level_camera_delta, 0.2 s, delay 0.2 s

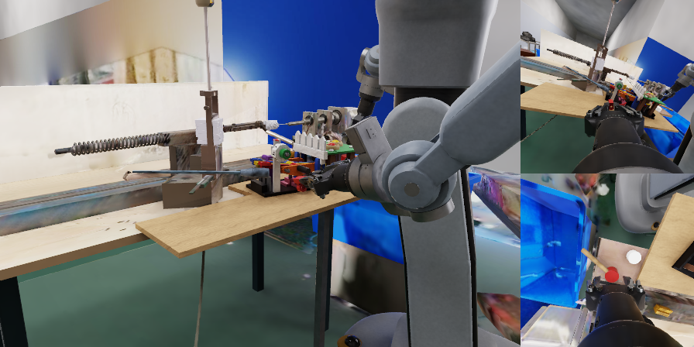R 309 251 1328, -21 96 16, -59 0 -81, 68. L 90 211 786, -42 25 87, 81 -33 49, 14. Camera 307, 0 25 97, 100 0 0

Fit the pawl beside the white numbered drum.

R500500500500500500501 L488498547515496499486
